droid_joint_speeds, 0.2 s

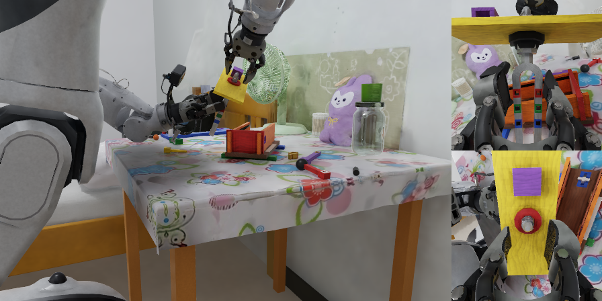R joints 0 -48 -9 -101 10 -6 41, 388 10 214, 2 69 -72, 84 -41 -37, 43. L joints 89 -66 -48 -80 88 15 46, 367 61 143, 76 -59 27, -51 -80 -32, 39. Camera -22 -813 207, 41 89 -20, 91 -42 0

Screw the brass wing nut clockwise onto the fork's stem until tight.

[0.15, -0.03, -0.13, -0.04, -0.50, 0.27, 0.06, 0.64, 0.00, 0.00, 0.00, 0.00, 0.00, 0.00, 0.00, 0.77]
